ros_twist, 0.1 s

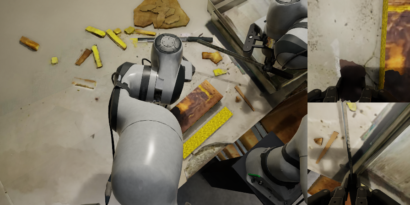R 280 -539 137, -25 -15 -96, 51 -86 0, 17. L 465 -165 94, 1 -1 -100, -100 -7 -1, 36. Camera 233 58 943, 24 -19 -95, -61 -79 0

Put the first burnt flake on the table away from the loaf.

right_twist: {linear: {x: 0.000, y: 0.000, z: 0.000}, angular: {x: 0.00, y: 0.00, z: 0.00}}
right_gripper: {position: 0.000}
left_twist: {linear: {x: 0.073, y: 0.032, z: -0.008}, angular: {x: 0.00, y: 0.00, z: 0.00}}
left_gripper: {position: 0.036}
